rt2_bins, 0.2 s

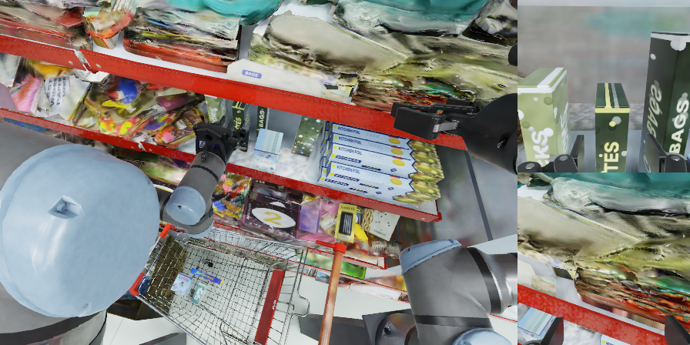R 372 -307 412, 84 0 -54, 2 -100 2, 88. L 598 -15 152, 92 -36 -17, -37 -93 0, 57. Camera 130 -12 655, 50 -10 -86, -11 -99 5

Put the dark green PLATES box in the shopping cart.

0 128 128 128 128 128 128 0 147 121 125 128 128 128 87
